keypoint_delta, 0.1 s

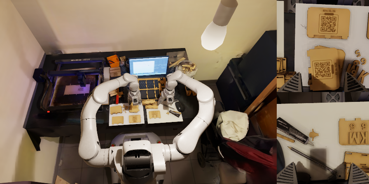R 235 1317 683, 0 100 -1, -100 0 -3, 102. L -32 1327 679, 0 100 -1, -99 0 -12, 78. Camera 1399, 0 86 52, 100 0 0

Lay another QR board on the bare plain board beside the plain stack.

R500500500504500500495500500 L500503500496500498505500499
